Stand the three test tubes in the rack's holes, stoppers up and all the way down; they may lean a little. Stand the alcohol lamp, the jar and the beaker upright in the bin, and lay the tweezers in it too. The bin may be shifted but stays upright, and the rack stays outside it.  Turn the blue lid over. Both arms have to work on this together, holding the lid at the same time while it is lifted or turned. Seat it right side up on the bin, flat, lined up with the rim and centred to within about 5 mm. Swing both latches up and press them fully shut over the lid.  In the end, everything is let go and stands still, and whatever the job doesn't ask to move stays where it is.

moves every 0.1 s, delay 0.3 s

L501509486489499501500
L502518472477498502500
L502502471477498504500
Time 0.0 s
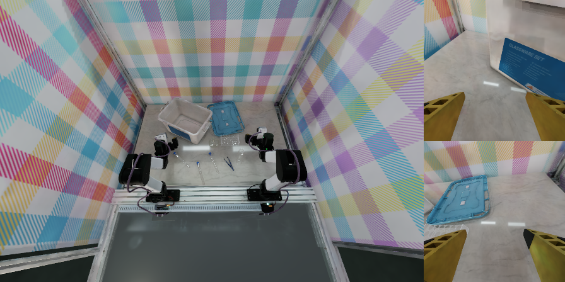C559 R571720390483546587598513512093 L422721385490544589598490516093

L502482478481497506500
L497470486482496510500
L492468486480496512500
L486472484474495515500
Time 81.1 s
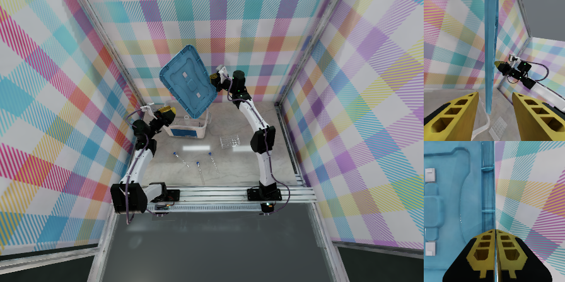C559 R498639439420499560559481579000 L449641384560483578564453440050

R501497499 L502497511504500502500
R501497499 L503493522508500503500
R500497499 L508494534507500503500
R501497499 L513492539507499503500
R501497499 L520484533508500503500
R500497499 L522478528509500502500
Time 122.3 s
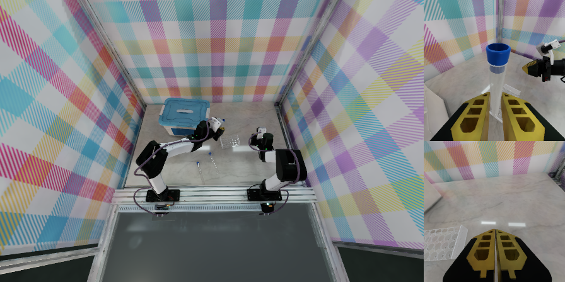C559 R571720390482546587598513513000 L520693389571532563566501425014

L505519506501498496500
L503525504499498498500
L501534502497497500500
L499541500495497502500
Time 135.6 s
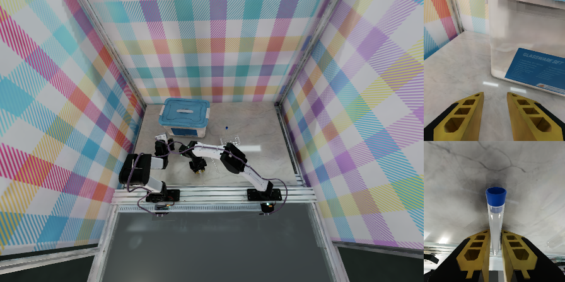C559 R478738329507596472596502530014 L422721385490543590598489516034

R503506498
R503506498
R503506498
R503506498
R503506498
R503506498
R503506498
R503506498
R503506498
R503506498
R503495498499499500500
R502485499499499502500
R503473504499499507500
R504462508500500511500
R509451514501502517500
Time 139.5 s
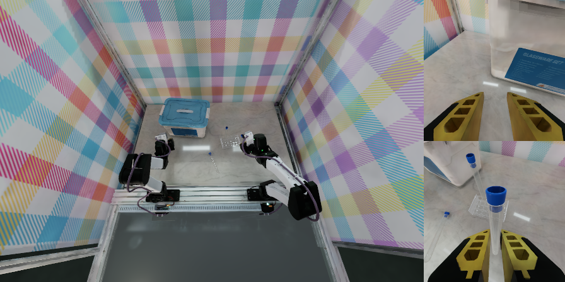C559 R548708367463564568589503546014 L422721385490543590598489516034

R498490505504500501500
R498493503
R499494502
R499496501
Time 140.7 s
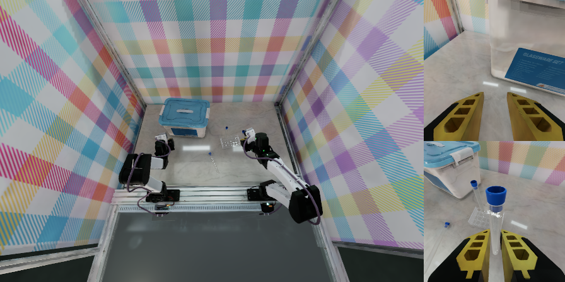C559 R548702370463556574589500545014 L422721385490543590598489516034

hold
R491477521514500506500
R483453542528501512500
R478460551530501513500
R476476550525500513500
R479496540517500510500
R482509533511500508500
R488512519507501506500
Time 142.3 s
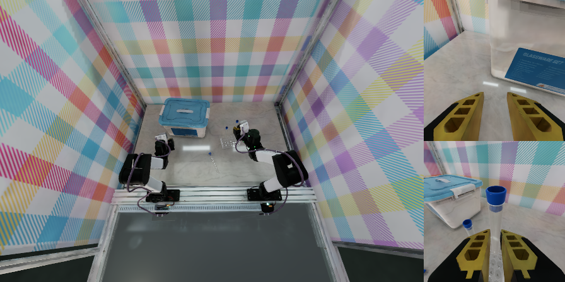C559 R538700392456525586589497546014 L422721385490543590598489516034

R503521493495502500500
R503521492495502500500
R503523492494501500500
R502520494494501500500
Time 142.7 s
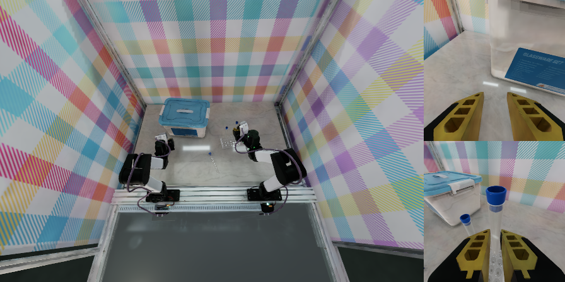C559 R538703392456526586589497546014 L422721385490543590598489516034

R501511497497501501500
R501503499
hold
hold
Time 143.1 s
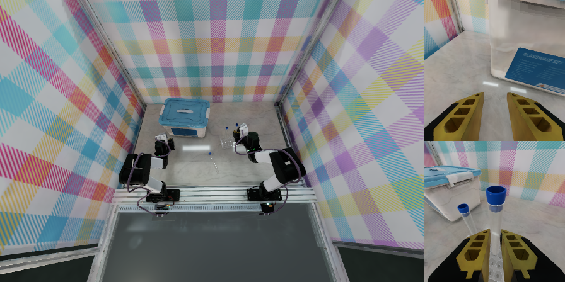C559 R538708391457530585589499545014 L422721385490543590598489516034

hold
R500501500
R500503501502500500500
R499505501
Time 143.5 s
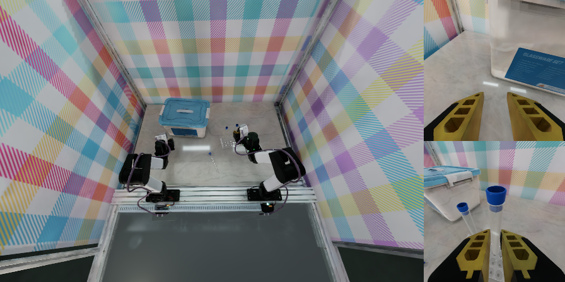C559 R538708390457529585589500545014 L422721385490543590598489516034

R500507500
R500503501
R499500501503500501500
R499501502503500501500
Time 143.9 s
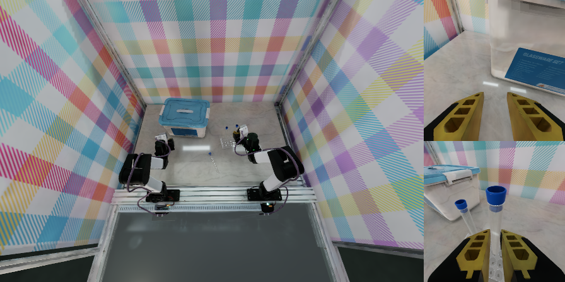C559 R538710390457530585589500545014 L422721385490543590598489516034

R499502501503500501500
R500506501
R500509500
R500515499499500499500
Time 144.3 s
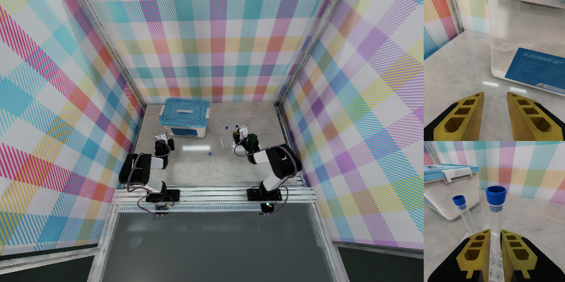C559 R538712391457528586589500545014 L422721385490543590598489516034

R501518499498500499500
R500510500
R500505500
R500503499
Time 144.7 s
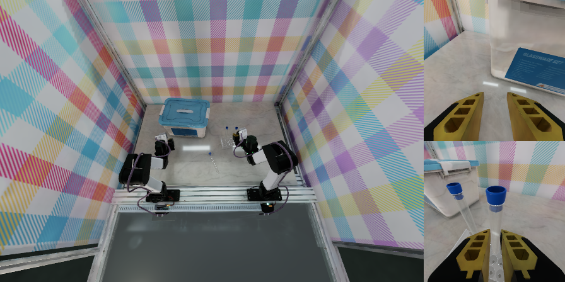C559 R538717390457529586589500545014 L422721385490543590598489516034

R501503499
R501504499
R501504499
R501503499
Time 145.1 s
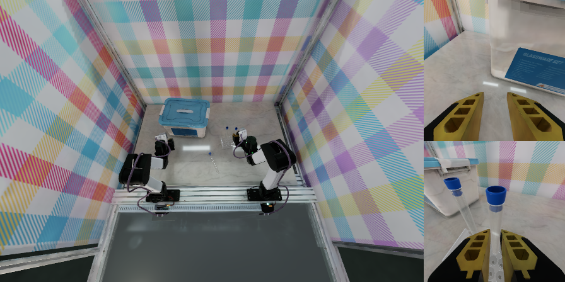C559 R538717390457528586589500545014 L422721385490543590598489516034

R501503499
R500504499
R500503499
R500503499
R500503499
R500503499
R500503499499500499520
R501503499499500499520
R500503500499500499514
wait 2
R500497502
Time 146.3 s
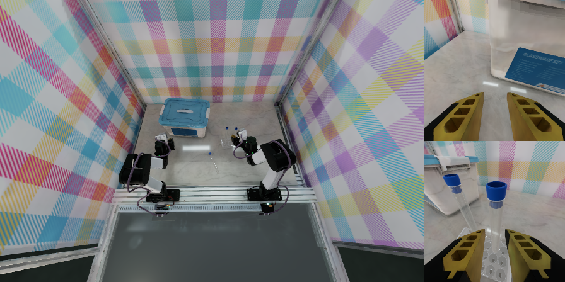C559 R538719390457530585589500545033 L422721385490543590598489516034

R499502500499499499500
R499507498496499499500
R504503489495499498500
R508498480495499498500
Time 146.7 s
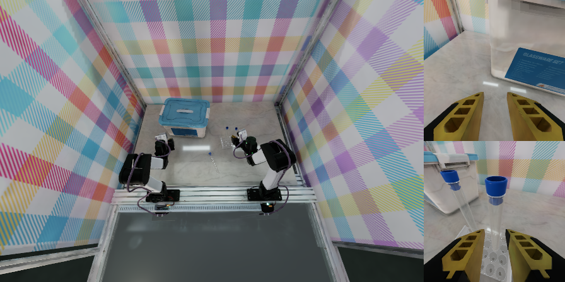C559 R539719390458531585590500545034 L422721385490543590598489516034

R511486475497499499500
R512476475499500501500
R509486478494500500500
R508503478487501499500
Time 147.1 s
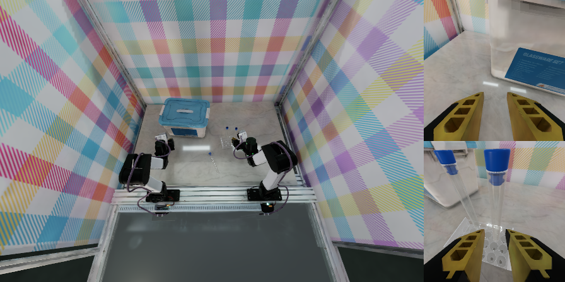C559 R540722386458538583590501544034 L422721385490543590598489516034

R501510477481500499500
R494508476479500500500
R488502476477500500500
R484497478477501499500
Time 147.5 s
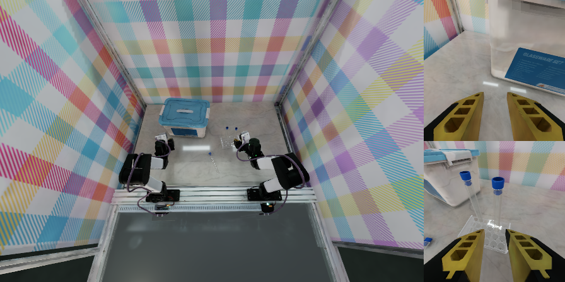C559 R543718378459544580590503544034 L422721385490543590598489516034

R483498477473502496500
R483501474470502494500
R483501471467503490500
R484503468466503487500
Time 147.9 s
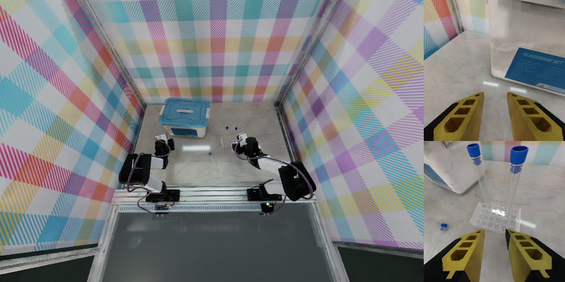C559 R538719372459559569589510545034 L422721385490543590598489516034

R484506464463504483500
R487508459462504480500
R486502457462505479500
R485496456463505478500
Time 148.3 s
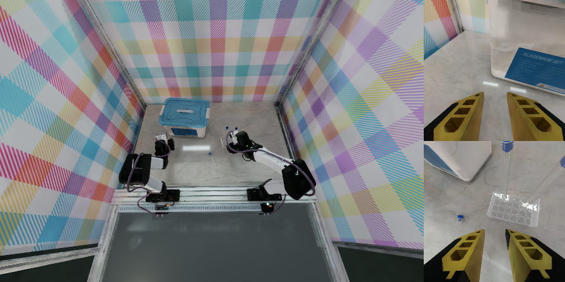C559 R527717365465582546589514543034 L422721385490543590598489516034

R479493461466506478500
R474493464469506478500
R466501472476504481500
R460508479481503485500
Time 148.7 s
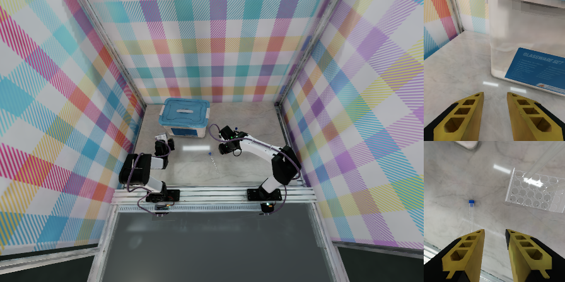C559 R515715357481597516591511540034 L422721385490543590598489516034

R478518478485503487500
R496523477487503488500
R511515479489503490500
R511506485492503493500
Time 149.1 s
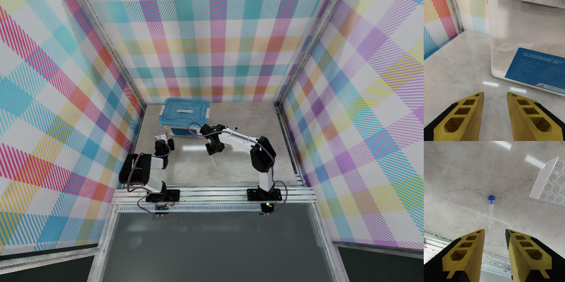C559 R500717354493600502592506540034 L422721385490543590598489516034

R509501488493503495500
R508500489494503496500
R508500490494502496500
R507500490494502496500
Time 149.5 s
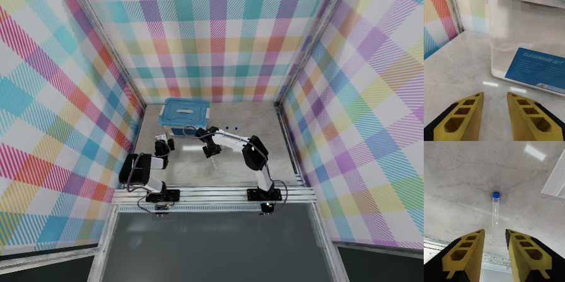C559 R499722352500600496592502539034 L422721385490543590598489516034

R506500491495502497500
R504498494497501498500
R501497497
R500497499
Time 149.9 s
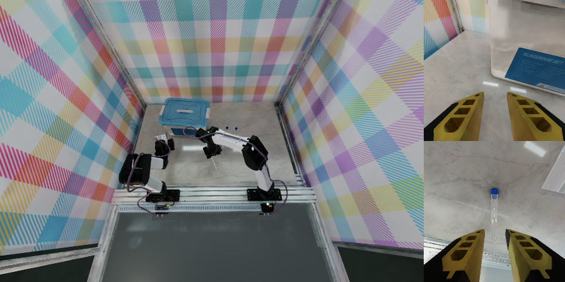C559 R500722350502600493593500537034 L422721385490543590598489516034

R499498500
hold
hold
R498511496492500499500
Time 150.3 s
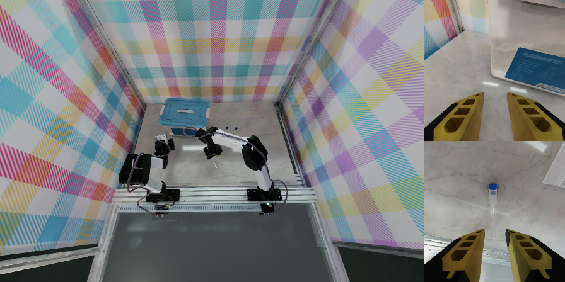C559 R501722349503600491593500537034 L422721385490543590598489516034

R497523491484499497500
R497536494483500496500
R501543498485500495500
R505535501490500496500
R504525504495500499500
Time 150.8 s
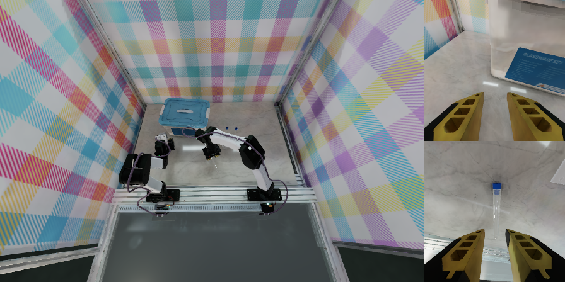C559 R498727347505598482593502536034 L422721385490543590598489516034

R504517502497499500500
R504516501498499500500
R505515501
R506514501
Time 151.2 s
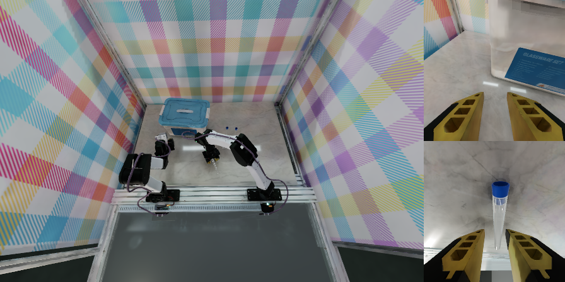C559 R499736347510596474594500535034 L422721385490543590598489516034

R506511500498499500494
R506511500498498500494
R506510500498498500488
R507510500498498500488
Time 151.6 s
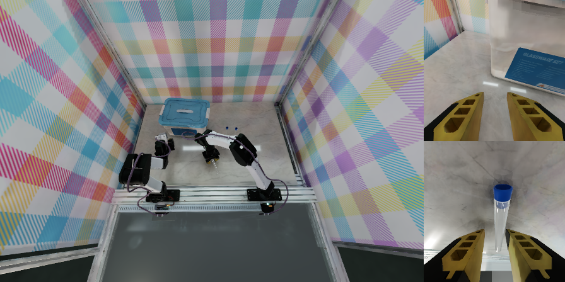C559 R499737347510596474594500535032 L422721385490543590598489516034

R506509501499499500488
R504507501499500500490
R502505500500500500491
R501505500500499499492
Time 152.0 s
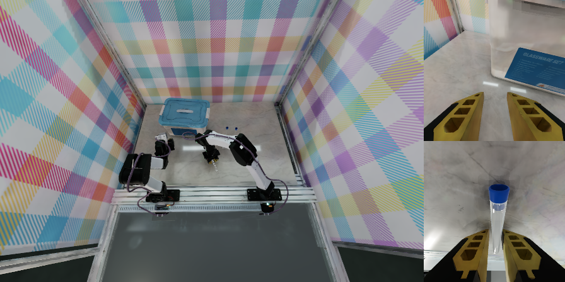C559 R500738347509596472593501536015 L422721385490543590598489516034

R501505500501499499495
R501505500501499499495
R501505500501500499504
R501504500
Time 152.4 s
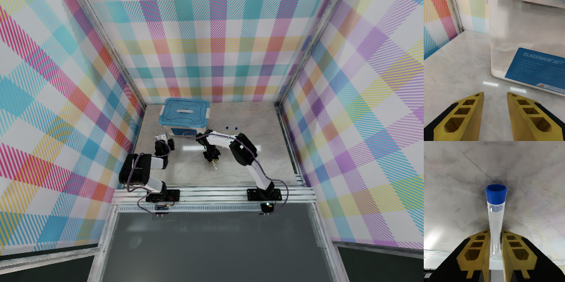C559 R500738347509595472593502536014 L422721385490543590598489516034

R501505500
R501505500
R501505500
R501505500
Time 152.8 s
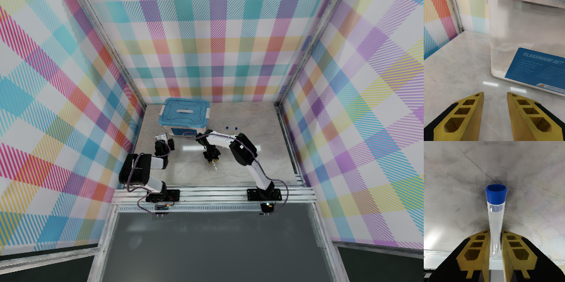C559 R500738347509595471593502536014 L422721385490543590598489516034

R501505500
R501505500
R501504500
R501505500
R501505500
R501505500
R501505500
R499495502501500502500
R496485504502501505500
R496472510505503511500
R496459516509505517500
R501447520514507523500
R502436523518508528500
R506435525522507530500
R509439527525506531500
R518445528532504529500
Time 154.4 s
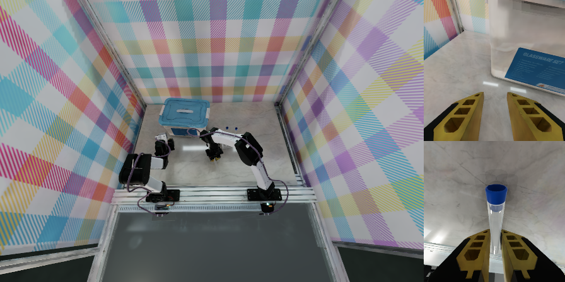C559 R504730350494597477595513529014 L422721385490543590598489516034

R526447529539502526500
R529447529547499520500
R529446533554498515500
R524445538558498508500
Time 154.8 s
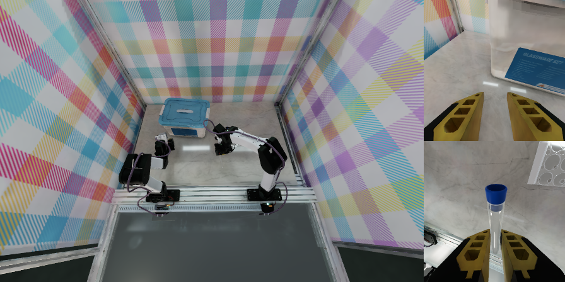C559 R515719353471596499592528527014 L422721385490543590598489516034

R522443542560499504500
R520446538556501502500
R522449531552503502500
R519458522541504502500
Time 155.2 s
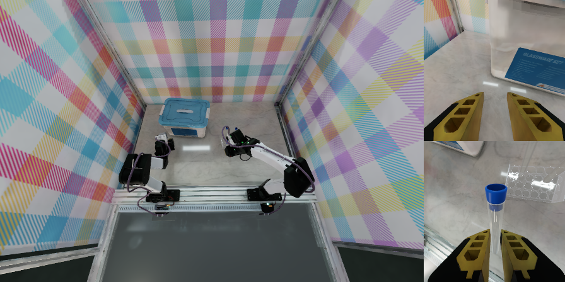C559 R526712355462585536588521542014 L422721385490543590598489516034

R515465516533504503500
R507466516525504504500
R502466515519504505500
R498464515516503506500
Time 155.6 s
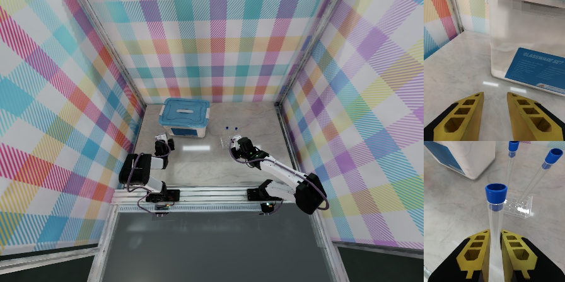C559 R533711358464570561588504548014 L422721385490543590598489516034

R497465514515503507500
R497466512514503507500
R497467512513503507500
R498472510511502506500
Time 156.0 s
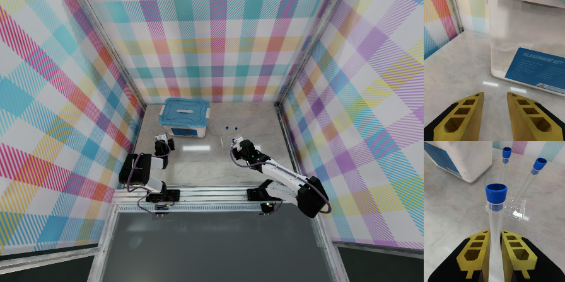C559 R535711358465568565588500547014 L422721385490543590598489516034

R498480508508502505500
R498488505505501503500
R498493503
R499497501
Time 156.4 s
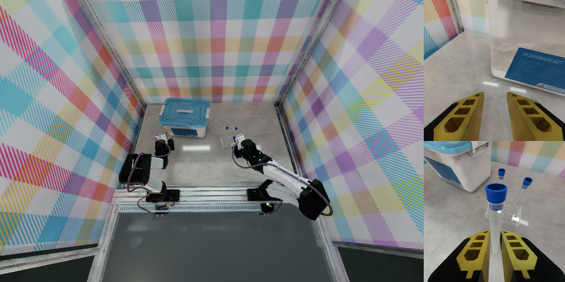C559 R534704361464559572589500545014 L422721385490543590598489516034

hold
hold
hold
R489478516513499508500
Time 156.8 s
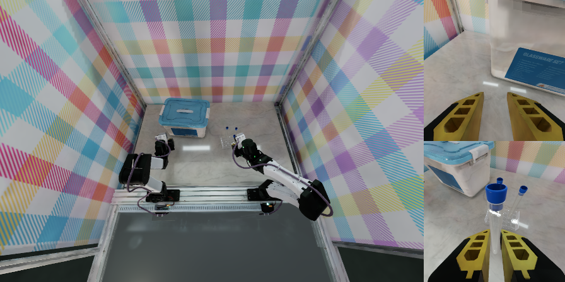C559 R534703362464557574590500544014 L422721385490543590598489516034

R479456533526499515500
R476461540528499516500
R478478538524499512500
R485501531516500507500
R489513526510500504500
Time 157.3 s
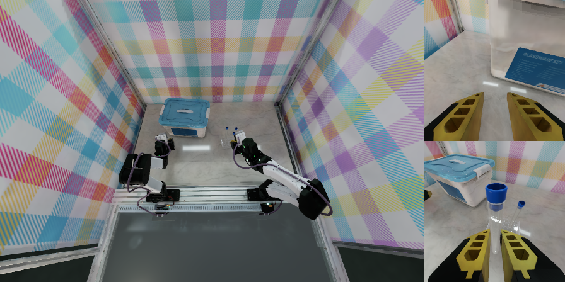C559 R530696367459544580589501545014 L422721385490543590598489516034

R494516516507500502500
R497517508504499501500
R499516503503499501500
R500518502
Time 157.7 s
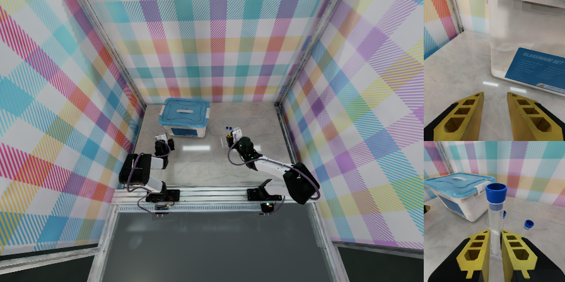C559 R525698377457530585590501545014 L422721385490543590598489516034

R501526500498499498500
R502531498496499497500
R502526498496499497500
R502519498497499497500
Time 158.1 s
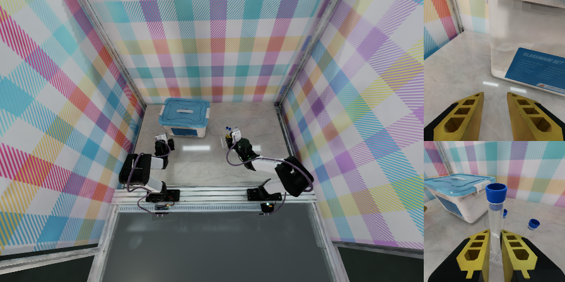C559 R525702378457527586590501544014 L422721385490543590598489516034

R502513499498499498500
R502511499
R502512499498499498500
R501514498497499498500
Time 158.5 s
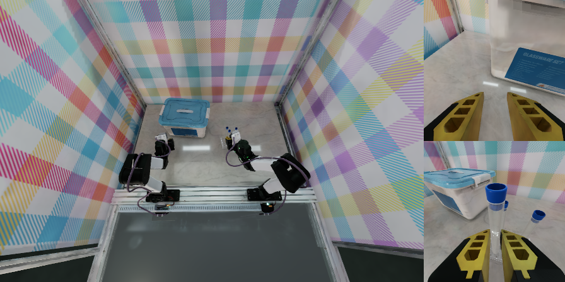C559 R525705378457528586590500545014 L422721385490543590598489516034

R501513498497499498500
R500509498498498499500
R499504499
hold
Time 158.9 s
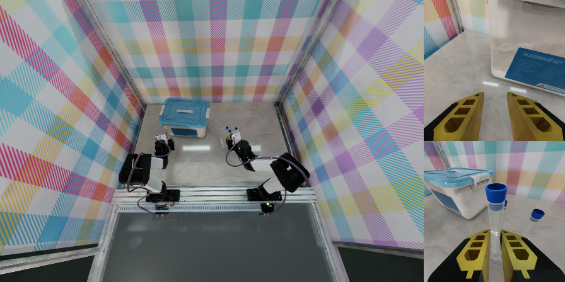C559 R526707378458529586590500544014 L422721385490543590598489516034

R498500499
hold
hold
hold
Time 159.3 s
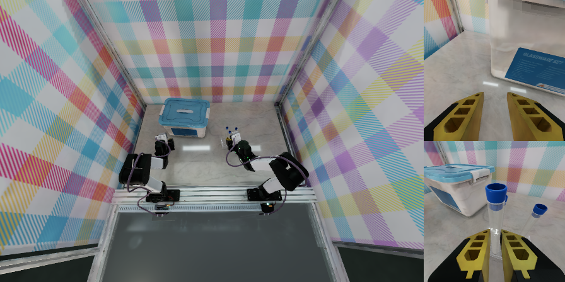C559 R526709378457530585589500545014 L422721385490543590598489516034

R499500500
R499501501502500501500
R499504501
R499506501
R500504501
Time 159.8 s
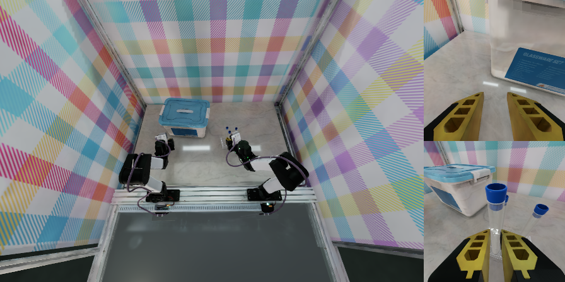C559 R526708378457530585589500545014 L422721385490543590598489516034

R499500501503501502500
R499501501503501502500
R499503501503500502500
R500507502
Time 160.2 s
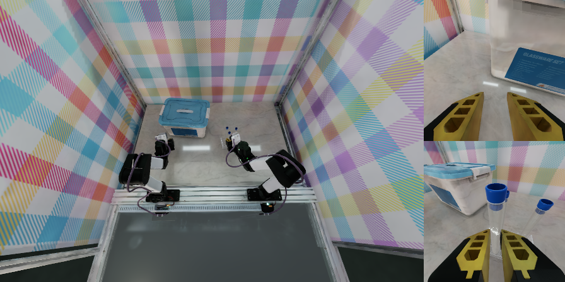C559 R525711378457529585589500545014 L422721385490543590598489516034

R500509501501500501500
R500515500499500500500
R501518499498501499500
R501513499
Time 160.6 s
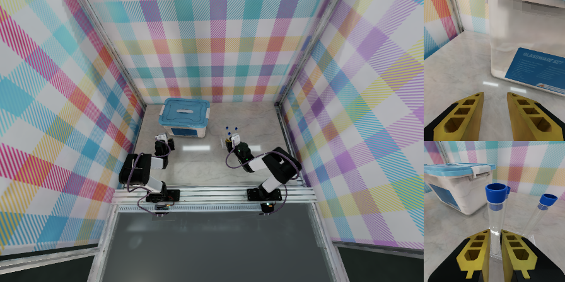C559 R525714378456528585589500545014 L422721385490543590598489516034

R501507499
R501503499
R501503500
R501503500
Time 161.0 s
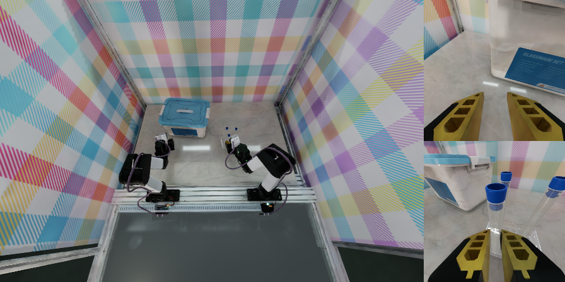C559 R526718378457530585589500546014 L422721385490543590598489516034

R500503500
R500503500
R501503500
R501503500
